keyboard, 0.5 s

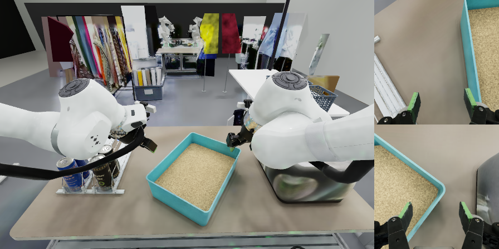R 207 427 499, -4 91 42, 100 0 9, 71. L -153 428 505, 25 86 44, 85 2 -53, 71. Camera 566, 0 54 84, 100 0 0

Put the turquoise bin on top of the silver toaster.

R> a16 s25 k4 e18 j4 x10 L> d33 r1 s17 k2 l2 x10
